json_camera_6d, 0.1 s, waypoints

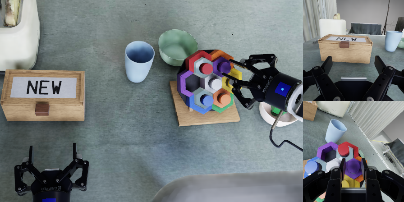R 191 -76 898, -71 -41 58, 47 -88 -5, 33. L -215 97 822, -11 -84 54, 99 -4 13, 88. Camera 845, 13 -54 -83
{"right": {"position": [0.191, -0.076, 0.898], "rotation": [-0.530, -0.234, -0.815, 0.467, -0.883, -0.051], "gripper": 0.033}, "left": {"position": [-0.215, 0.097, 0.822], "rotation": [0.081, -0.547, -0.833, 0.991, -0.045, 0.126], "gripper": 0.088}}

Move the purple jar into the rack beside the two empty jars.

{"right": {"position": [0.192, -0.076, 0.899], "rotation": [-0.533, -0.231, -0.814, 0.464, -0.884, -0.053], "gripper": 0.032}, "left": {"position": [-0.215, 0.097, 0.822], "rotation": [0.081, -0.547, -0.833, 0.991, -0.045, 0.126], "gripper": 0.088}}
